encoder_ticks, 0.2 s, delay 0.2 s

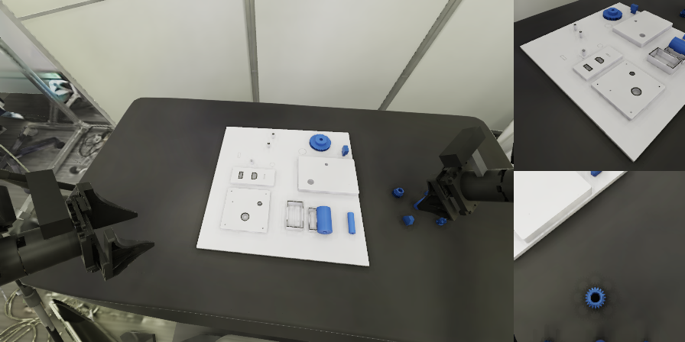R joints -20 119 87 -41 -31 -61, 431 -346 41, 42 40 -81, 71 -70 2, 47. L joints 25 75 47 -32 54 55, 297 262 119, 60 -61 -51, -70 -71 2, 74. Camera 191 13 515, 54 8 -84, 8 -100 -4
1821,3399,3043,1578,1692,1356,47,2336,2907,2579,1680,2666,2668,74

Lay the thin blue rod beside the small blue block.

1821,3350,3048,1577,1695,1354,45,2336,2907,2579,1680,2666,2668,74
